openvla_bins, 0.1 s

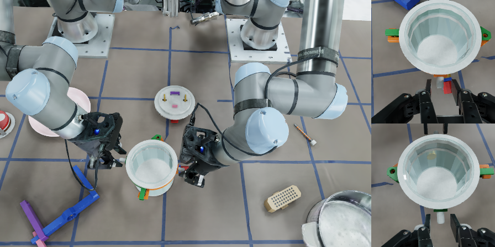R -181 94 732, 36 52 77, -16 85 -49, 34. L -2 121 726, -49 37 79, 14 -86 49, 34. Camera 801, 5 -50 -86

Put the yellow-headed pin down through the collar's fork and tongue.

127 127 127 128 128 128 98 129 128 127 128 128 128 98
